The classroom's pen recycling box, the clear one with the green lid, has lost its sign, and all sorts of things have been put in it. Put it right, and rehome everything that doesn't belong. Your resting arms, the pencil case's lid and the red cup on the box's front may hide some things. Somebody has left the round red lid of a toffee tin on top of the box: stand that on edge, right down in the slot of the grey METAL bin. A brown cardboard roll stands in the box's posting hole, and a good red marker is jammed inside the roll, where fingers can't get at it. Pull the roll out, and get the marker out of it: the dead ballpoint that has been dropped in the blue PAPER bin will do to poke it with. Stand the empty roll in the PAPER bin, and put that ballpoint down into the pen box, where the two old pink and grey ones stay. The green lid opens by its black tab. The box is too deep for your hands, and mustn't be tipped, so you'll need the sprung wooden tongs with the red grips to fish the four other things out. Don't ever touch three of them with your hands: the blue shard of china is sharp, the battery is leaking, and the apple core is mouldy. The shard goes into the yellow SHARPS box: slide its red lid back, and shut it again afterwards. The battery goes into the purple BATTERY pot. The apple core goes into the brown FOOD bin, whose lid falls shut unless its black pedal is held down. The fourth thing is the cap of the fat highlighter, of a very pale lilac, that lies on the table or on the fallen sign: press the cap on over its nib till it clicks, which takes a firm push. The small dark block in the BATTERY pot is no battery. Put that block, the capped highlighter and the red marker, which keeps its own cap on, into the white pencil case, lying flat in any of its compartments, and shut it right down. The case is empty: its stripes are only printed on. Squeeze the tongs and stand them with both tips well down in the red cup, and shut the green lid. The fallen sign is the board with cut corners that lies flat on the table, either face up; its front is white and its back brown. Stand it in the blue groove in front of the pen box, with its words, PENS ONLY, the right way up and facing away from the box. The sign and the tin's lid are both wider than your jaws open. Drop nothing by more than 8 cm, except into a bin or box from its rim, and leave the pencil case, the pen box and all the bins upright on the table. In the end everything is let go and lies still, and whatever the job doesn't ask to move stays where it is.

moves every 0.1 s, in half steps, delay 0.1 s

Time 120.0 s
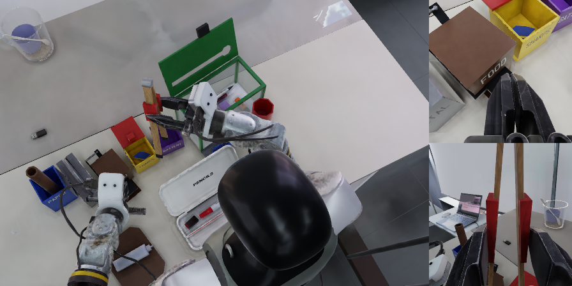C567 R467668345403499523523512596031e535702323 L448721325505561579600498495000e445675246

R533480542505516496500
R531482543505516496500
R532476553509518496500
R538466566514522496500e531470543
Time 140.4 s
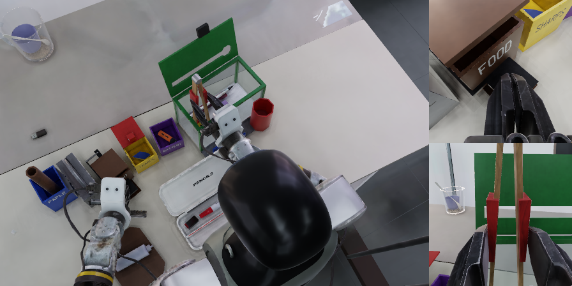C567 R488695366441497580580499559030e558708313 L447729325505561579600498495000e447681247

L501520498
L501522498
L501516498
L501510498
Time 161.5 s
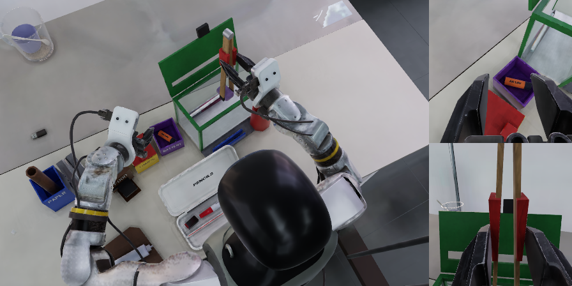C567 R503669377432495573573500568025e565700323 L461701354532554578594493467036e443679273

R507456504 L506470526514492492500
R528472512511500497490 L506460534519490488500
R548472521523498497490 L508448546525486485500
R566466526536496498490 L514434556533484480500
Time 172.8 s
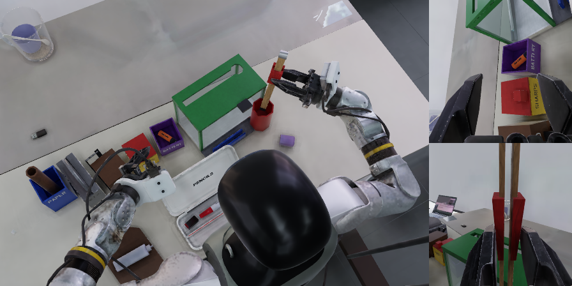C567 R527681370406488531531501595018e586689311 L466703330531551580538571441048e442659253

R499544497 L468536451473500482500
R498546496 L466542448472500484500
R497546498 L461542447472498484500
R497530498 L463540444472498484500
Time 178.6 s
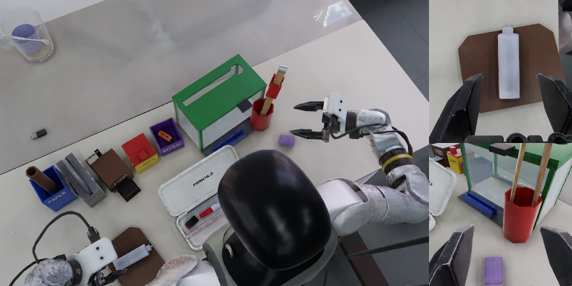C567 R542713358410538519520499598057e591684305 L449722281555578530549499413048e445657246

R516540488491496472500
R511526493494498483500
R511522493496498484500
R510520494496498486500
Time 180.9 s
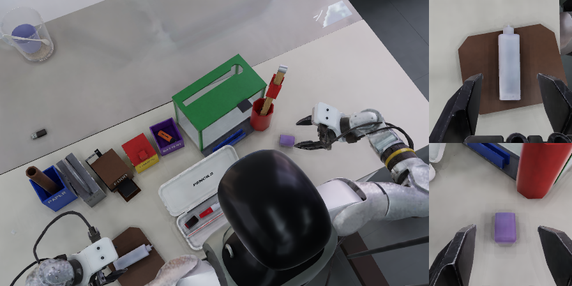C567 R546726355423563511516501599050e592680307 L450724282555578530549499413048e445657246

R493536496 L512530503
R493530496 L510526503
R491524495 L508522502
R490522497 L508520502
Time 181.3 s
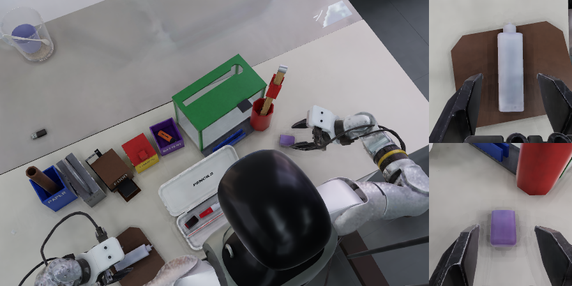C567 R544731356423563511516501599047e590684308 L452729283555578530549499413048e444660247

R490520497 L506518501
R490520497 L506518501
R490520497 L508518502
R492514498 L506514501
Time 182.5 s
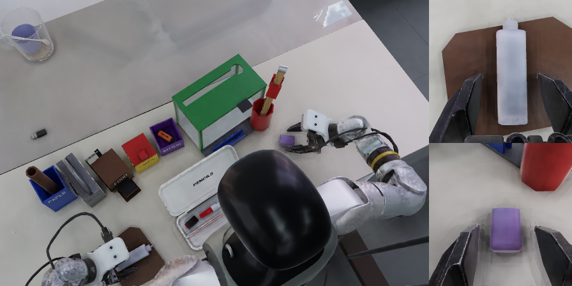C567 R542735356423564510515502599047e589687309 L453733283554579529549499413048e444663248

hold
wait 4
R500500500500500500460 L500500500500500500460
R500500500500500500460 L500500500500500500460
R500500500500500500468 L500500500500500500467
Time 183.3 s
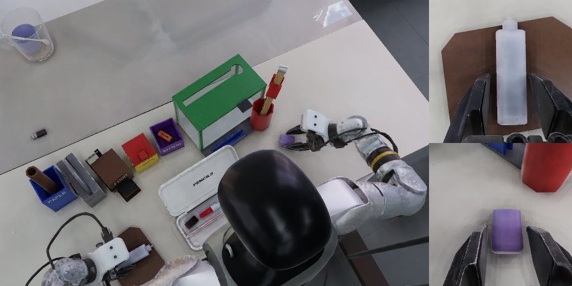C567 R542735355423563510515502599029e589687309 L453733283554579529549499413029e444663248

R500500500500500500476 L500500500500500500477
R502500501500500500476 L500500500500500500477
R500500500500500500476 L500500500500500500477
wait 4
R493476489500494500490 L506476517499504495490
R483450478500490500490 L512450535497508489490
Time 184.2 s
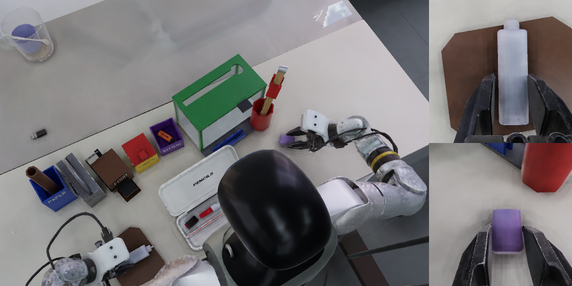C567 R542735355423564510514502599025e589686309 L453733283555579529548498413025e443663248

R464444466500484500490 L519444559497510485490
R450450459501478503490 L525456568497510482490
R447462451501476503490 L531466571496512479490
R448462454499474502490 L538460561498510487490
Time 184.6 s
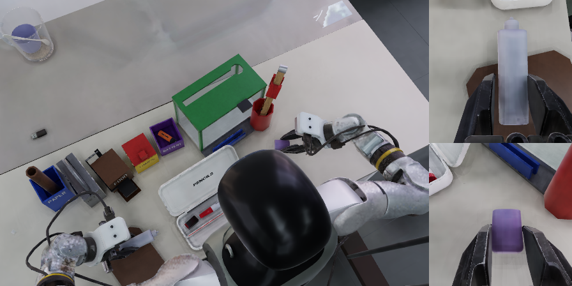C567 R536727348423564501503503600025e592680308 L457725292564573522541491409025e443662251

R447460456500474500490 L544452551499506497490
R446460457500474500490 L554446543501506503490
R437448461501470503490 L567440552505502507490
R428436465500466504490 L577432563506498513490
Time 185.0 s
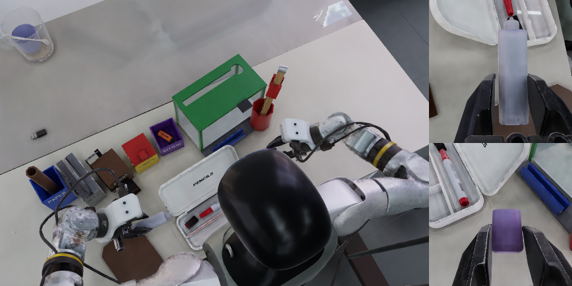C567 R527720340424564488486502599025e592677312 L465718301567572518536489407025e442662254

R436442475499468502490 L568440567506492513490
R452456479497474498490 L553456563503488511490
R466470487496478495490 L538468559502488508490
R477480491496484495490 L525474545503490506490
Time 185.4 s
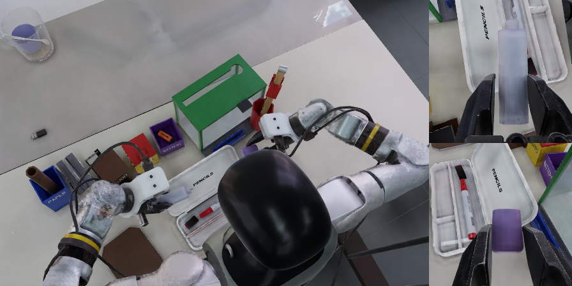C567 R515710337426563476468498595025e588675320 L476709312561576522541494409025e441659258

R480490491498490496490 L523480536504494505490
R480494491497494498490 L523482532505496503490
R477494491498494499490 L524482530505498503490
R479494492 L519484527505498503490
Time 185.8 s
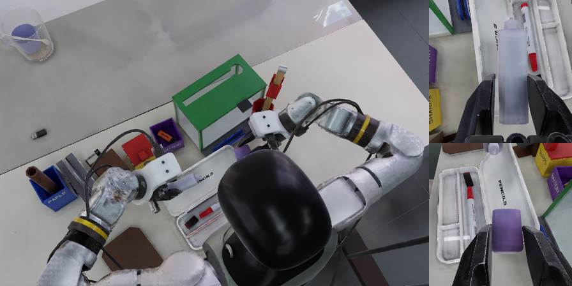C567 R511707336429564470461500592025e585675325 L481707318558578524544495410025e440660264

R482496494498496499490 L516484523
R484496495 L514484520
R486494496 L514484520506498501490
R488494497501498498490 L514484520506498501490
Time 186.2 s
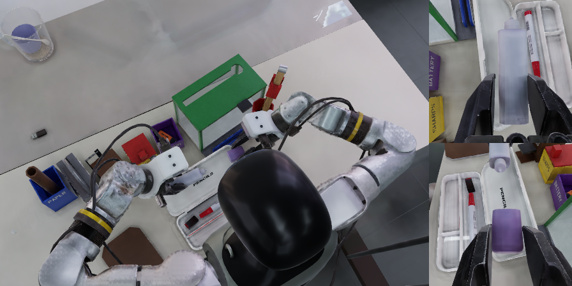C567 R508706335430564468458501591025e582676328 L483707320557578525545495411025e440660268

R486492496 L514484520505500503490
R489496498 L511484518505500503490
R494498499 L506486513506500501490
R497498501 L503488511506500501490
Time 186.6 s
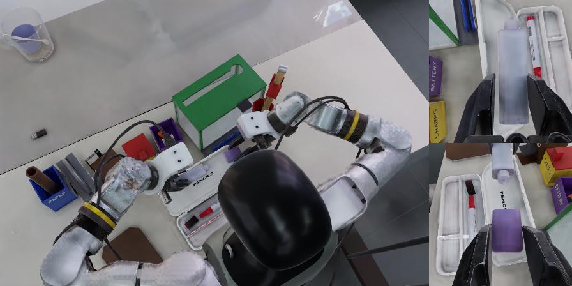C567 R506706334431565467458501591025e581677329 L485706322556579526546496412025e441661270

R496496502 L504486509507502500490
R496494502 L502488508504502500490
R496496502 L502488508506502501490
L503490506
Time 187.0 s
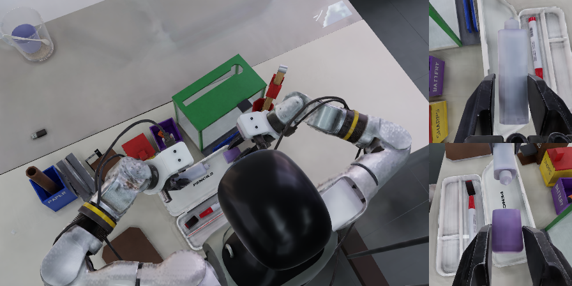C567 R506706334431565467457501590025e581677329 L485706322556579526547497412025e441661270

L501494505
L501496503
hold
hold
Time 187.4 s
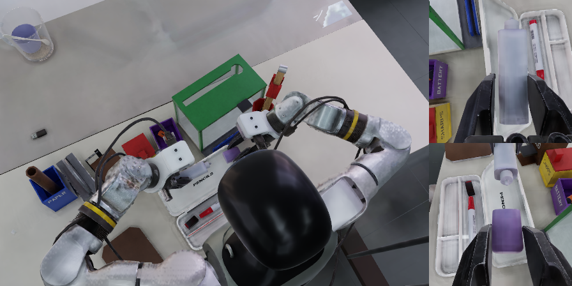C567 R506706334431565467457501591025e580677329 L485705323556578527546498411025e441660270

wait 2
R496498500502498501490 L503500502
R490498497 L508500502499502502490
R489500496 L511500504
R491504495 L511500504
R492504493 L510500503
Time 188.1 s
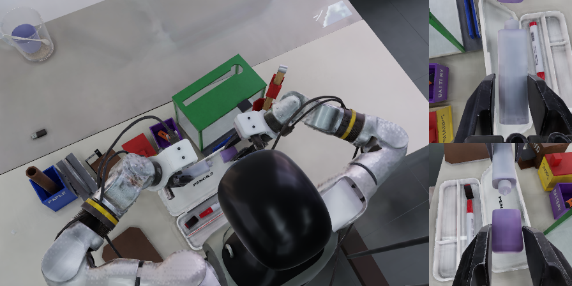C567 R504705334431564467457500590025e579677330 L487705324555579527545499411025e441660272

R492504493 L509500505
R490502494 L511500504
R490502494 L511500504
R493502496 L507498504
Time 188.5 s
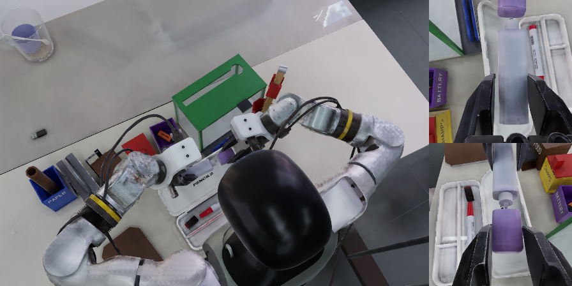C567 R503705332431564467457500590025e578678331 L489705325555579527545499411025e441661274

hold
hold
hold
R496502500501500498490 L505500503
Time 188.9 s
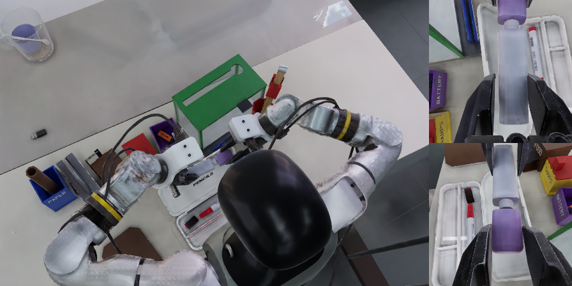C567 R502705332431564467456500590025e578678332 L489705325555579526545498411025e441661275

R492502498 L510500506
R489500496 L512498507
R489500496 L512498507
R489500496 L510498506
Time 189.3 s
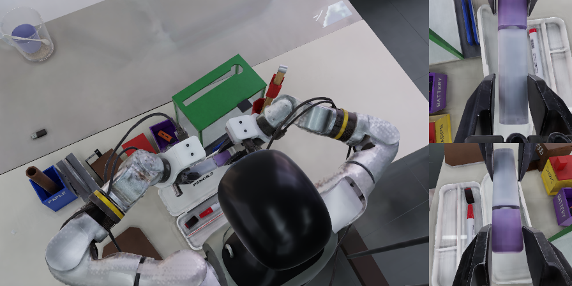C567 R501706332432565467456501590025e576679332 L490705325554580526546498411025e442661276

R487498495 L515496506
R483496493 L518494508
R483494490 L522492510
R483492490501496505490 L522490510503504495490
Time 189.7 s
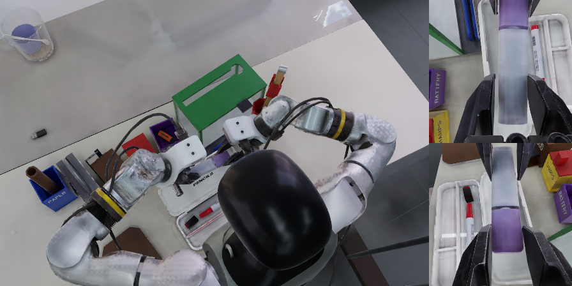C567 R500707332434567468458502591025e575679333 L490706325552581526548497412025e442661277

R484490491501496505490 L525488510504504493490
R492490493500496507490 L516488505506504494490
R499490495500496507490 L511486502507506492490
R499488495499496509490 L510486503508506493490
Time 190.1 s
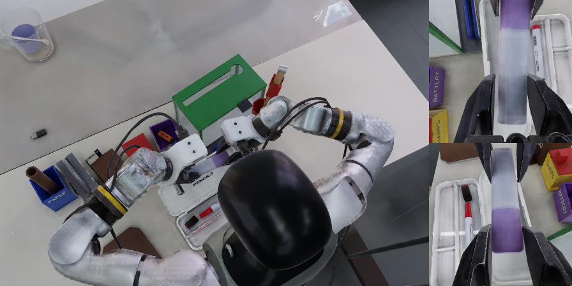C567 R500707332434568468458502591025e575679333 L490706326552582525549496413025e442661278

R503490499500496507490 L506488501508506493490
R509492501500496504490 L501492498505506496490
R508494502 L499494497505504496490
R505496503
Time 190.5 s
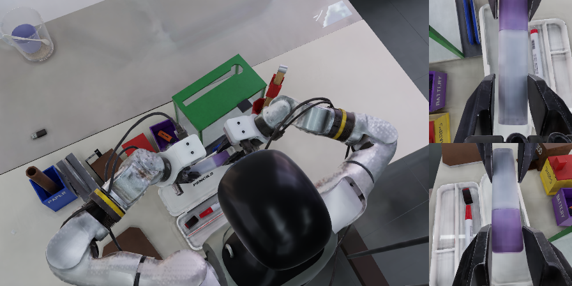C567 R500706332432566467457500590025e576679333 L490705326554580527547498412025e442661276

R505500503
R505500503
R505500503
R505500503
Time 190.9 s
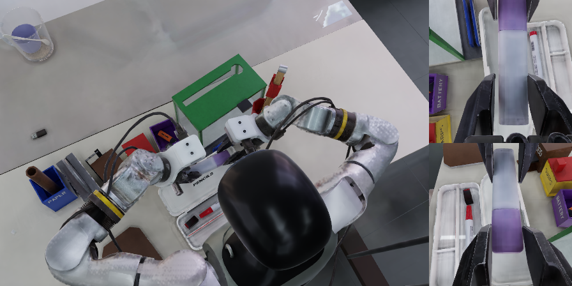C567 R500705332432565467456499590025e576679332 L491704326555579527546498411025e441661276

R503502502 L497502498
L497504498
L497504498
R502502501498500499518 L497504498
R502500501498500499518 L497502498
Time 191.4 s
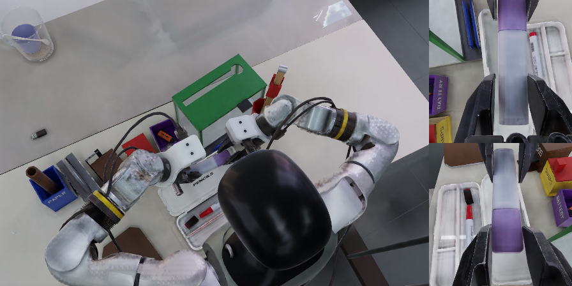C567 R501705332432565467456500590026e576679332 L491704326556578527546498411025e441661276

R501500503500500500514
R497498498 L503498502
R497498498 L504498500
R497498498 L504498500
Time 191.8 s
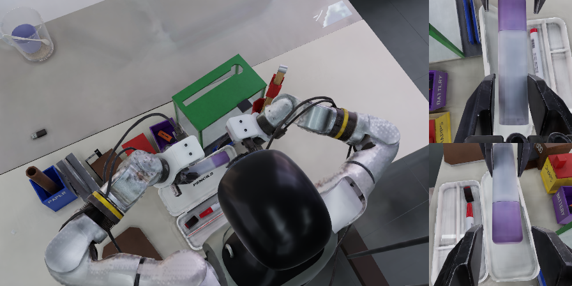C567 R501706332432566467456501590041e577678332 L490705325555579527547498412025e441661275

R498498496 L504498500
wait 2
R523480504502502501500
R546462508
R537464508
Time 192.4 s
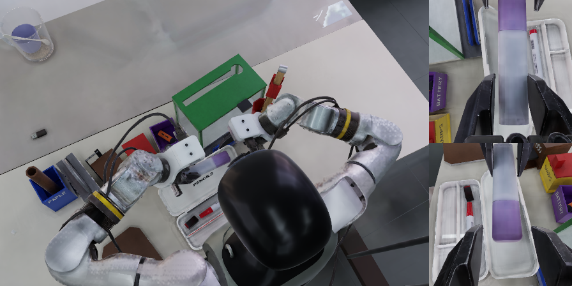C567 R504705333432566468457500590041e578677331 L490705325555579527546498411025e441661275

R523478500502510508500 L506514473490498501490
R525498493502520508500 L512528447483494502490
R526502494501520505500 L512532440478494501490
R533484515503518511500 L511532437478494501490
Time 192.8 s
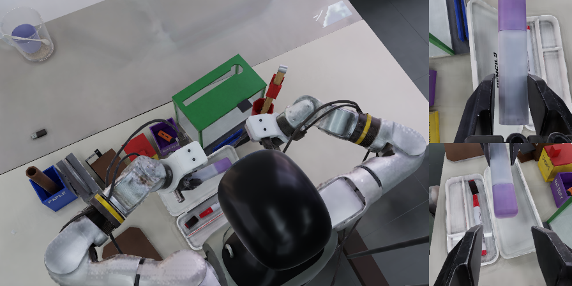C567 R511704332430565472464501593041e586673324 L491707321554581524548494412025e441661274

R550476534500518512500 L512532435478492501490
R557476542499518509500 L512534431477492500490
R559474546502520513500 L514534432477494500490
R564484542502520513500 L514536432477494500490
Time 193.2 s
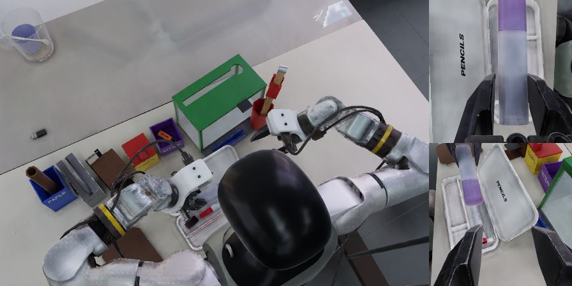C567 R519702336423561479476502597041e591672315 L494712311553583517551485416025e441662272

R564490537500520512500 L512534435478494501490
R542492527502512508500 L506524453483496502490
R537496519500510507500 L504526470488498500490
R535500516499510506500 L501530478491498499490
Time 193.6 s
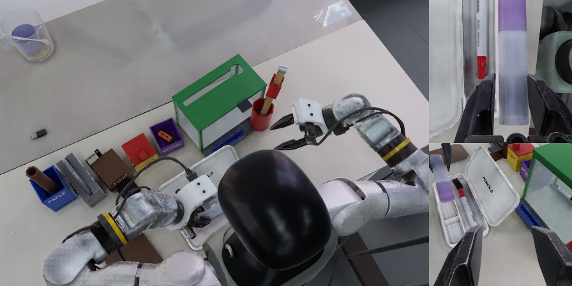C567 R529700341418555487485501599041e593675308 L495716303552585511554478419025e440664270

R536502514499510506500 L502530480493498500490
R531502511500508504500 L503524488
R526502508498508503500 L503520488
R521502508498506503500 L503518488
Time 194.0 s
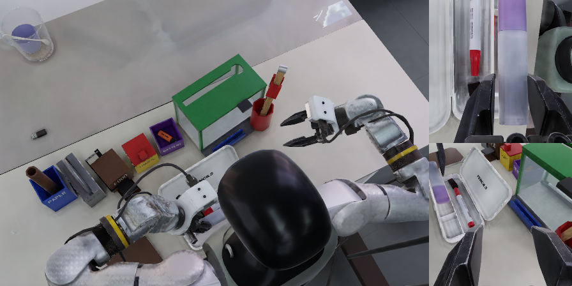C567 R534700344415552492491501600041e594677304 L496720301552585510555476420025e440667270

R519502507498506503500 L503516488
R519502507499506502500 L503516488496500500490
R519502507499506502500 L503516488
R516502505 L503514488
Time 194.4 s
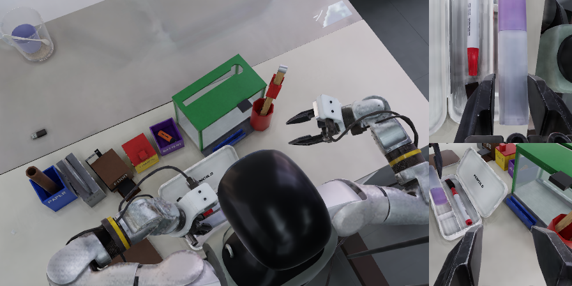C567 R537700345414550494494501600041e594678303 L496722300552585510555476420025e441668269

R511502502 L501512491
R507500500 L501508491
R504500500 L501506491
L502504489
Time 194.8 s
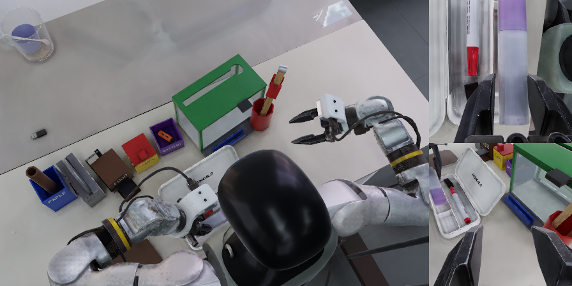C567 R538700345413549495495500600041e594678302 L496723300552585510555476420025e441669269

L502504489494500499490
L502504489494500499490
L501504491
L501504494
L500502496
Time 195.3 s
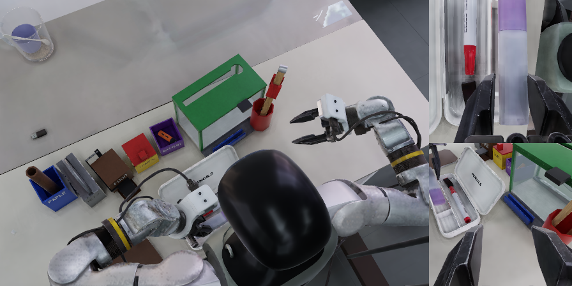C567 R539700345413550496495501600041e594678302 L496724299552585509555474421025e441669269

hold
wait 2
L499508502
L499514502
L500518504
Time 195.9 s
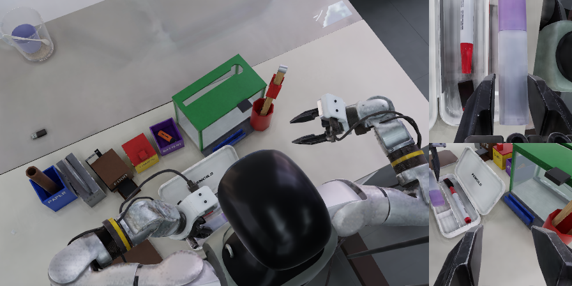C567 R539700345413550495495501600041e594678302 L496725299552585507555473421025e441669269

L500516507
L501516505
L500516504
L501514503
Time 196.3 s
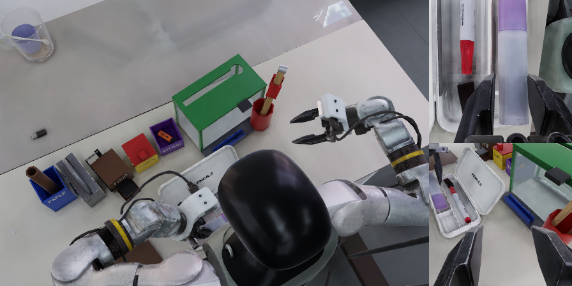C567 R539700345413550495495501600041e594678302 L496728299552585507555473421025e441672270

L501508503
hold
hold
hold
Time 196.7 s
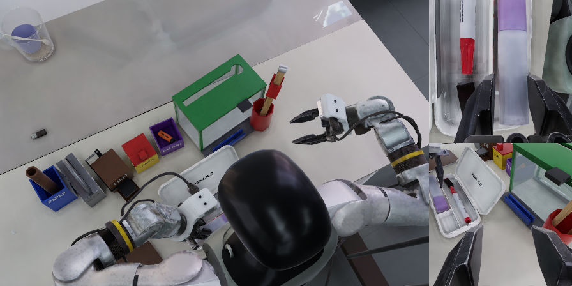C567 R539700345413550495495501600041e594678302 L496729299552585507555473421025e441672270

hold
hold
hold
L500500500499500502514
L500500500499500502513
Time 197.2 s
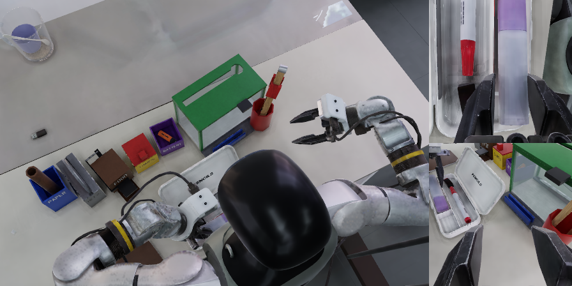C567 R539700345413550495495501600041e594678302 L496729299552585508555474421025e441673270

L497500501499500502510
hold
hold
hold
